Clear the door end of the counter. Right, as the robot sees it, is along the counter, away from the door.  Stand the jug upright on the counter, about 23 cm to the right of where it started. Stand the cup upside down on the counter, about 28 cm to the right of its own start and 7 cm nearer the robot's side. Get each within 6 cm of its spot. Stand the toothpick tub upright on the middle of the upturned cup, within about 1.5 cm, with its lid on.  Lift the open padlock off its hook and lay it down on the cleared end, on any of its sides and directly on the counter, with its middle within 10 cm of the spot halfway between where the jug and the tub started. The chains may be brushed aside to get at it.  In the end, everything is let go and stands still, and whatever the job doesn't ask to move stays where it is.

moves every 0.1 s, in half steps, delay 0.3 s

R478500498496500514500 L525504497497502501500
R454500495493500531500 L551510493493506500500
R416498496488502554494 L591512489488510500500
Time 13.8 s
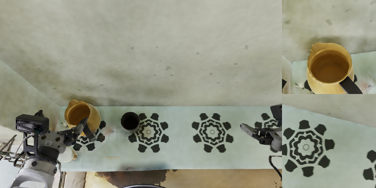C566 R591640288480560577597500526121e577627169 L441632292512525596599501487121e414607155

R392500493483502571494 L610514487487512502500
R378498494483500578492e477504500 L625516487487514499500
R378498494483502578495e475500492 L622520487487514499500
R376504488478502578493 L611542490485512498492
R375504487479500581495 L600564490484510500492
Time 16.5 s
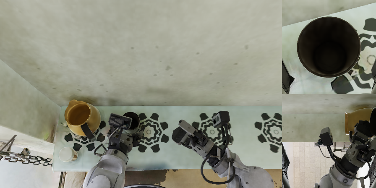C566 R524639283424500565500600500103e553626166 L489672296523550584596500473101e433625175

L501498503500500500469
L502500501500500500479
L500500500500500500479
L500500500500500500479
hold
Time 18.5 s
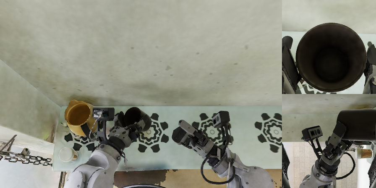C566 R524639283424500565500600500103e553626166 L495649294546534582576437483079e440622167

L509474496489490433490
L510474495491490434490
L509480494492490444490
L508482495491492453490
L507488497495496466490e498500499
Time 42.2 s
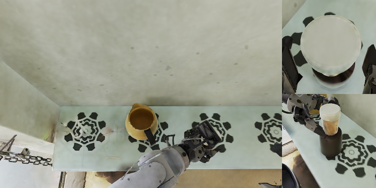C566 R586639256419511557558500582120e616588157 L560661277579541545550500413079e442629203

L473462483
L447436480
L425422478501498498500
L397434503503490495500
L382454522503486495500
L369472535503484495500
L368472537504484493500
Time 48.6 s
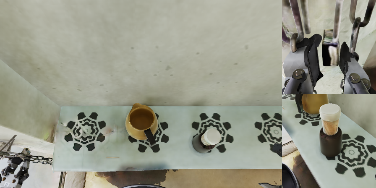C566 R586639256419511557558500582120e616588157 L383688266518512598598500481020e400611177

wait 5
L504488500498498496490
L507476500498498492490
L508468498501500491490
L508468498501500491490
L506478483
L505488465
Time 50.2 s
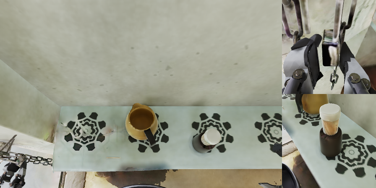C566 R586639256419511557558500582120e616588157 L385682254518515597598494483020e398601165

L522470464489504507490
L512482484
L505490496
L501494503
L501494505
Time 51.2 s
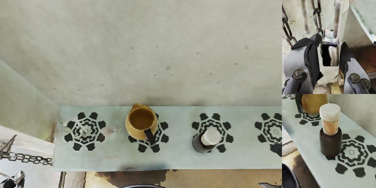C566 R586639256419511557558500582120e616588157 L390676245519527594598500480020e396588154

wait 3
L512498507501504514490
L527496514503508530490
L551494524503512549490
L564494529501514564490
L574488536502516567490
L575488534502518567490
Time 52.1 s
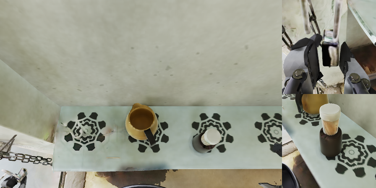C566 R586639256419511557558500582120e616588157 L396675249516530594592529474020e396587153

L576490537497520566490
L575490543496522565490
L569492563484530558490
L562496579471534552490
L555486594467536550490
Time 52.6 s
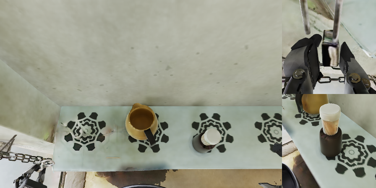C566 R586639256419511557558500582120e616588157 L412675258510543590553574458020e392585157

L551488597466536549490
L547488596468534546490
L544488594472532542490
L533506574486520524490
L521526555498506508490
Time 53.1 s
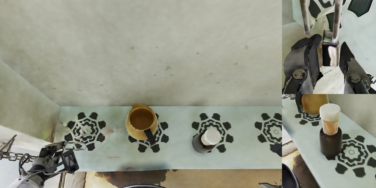C566 R586639256419511557558500582120e616588157 L424676277508576565502565424020e384590174

L505540522
L505530510
L500514504
L499506502
hold
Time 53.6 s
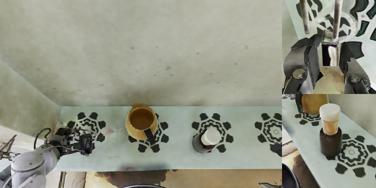C566 R586639256419511557558500582120e616588157 L428681286506579561493561421020e385599186

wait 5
L500498500500500500509
L500496500
L500492496500500500514
L499490490500500500514
L496488476500500500510
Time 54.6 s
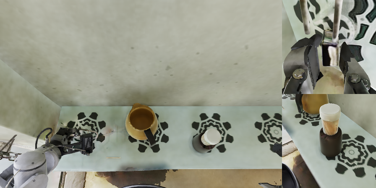C566 R586639256419511557558500582120e616588157 L428681286506579561493562422022e385599185

L494486464
L495470455507500497511
L495456450515498495511
L495446450520496494525
L496442456526494492519
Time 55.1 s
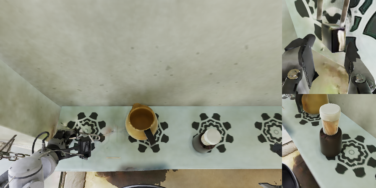C566 R586639256419511557558500582120e616588157 L427677281507576564494564424037e383594182

L497456466520494494520
L498474468512496496510
L498486485507498497506
L501498491
hold
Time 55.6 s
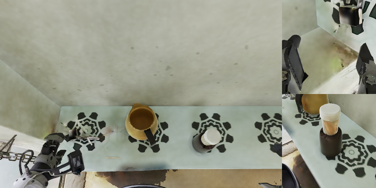C566 R586639256419511557558500582120e616588157 L427664273507561579503579438068e379581174

hold
hold
hold
hold
hold
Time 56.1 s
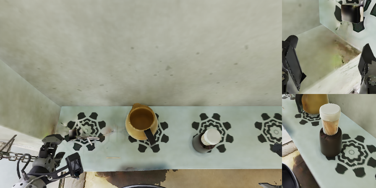C566 R586639256419511557558500582120e616588157 L426663272508561579503579439069e379579173

hold
hold
hold
hold
hold
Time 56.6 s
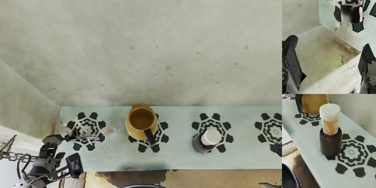C566 R586639256419511557558500582120e616588157 L427663272508561579503579439069e379579173

hold
hold
hold
hold
hold
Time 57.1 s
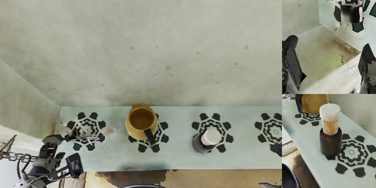C566 R586639256419511557558500582120e616588157 L427663272508561579503579439069e379579173

done
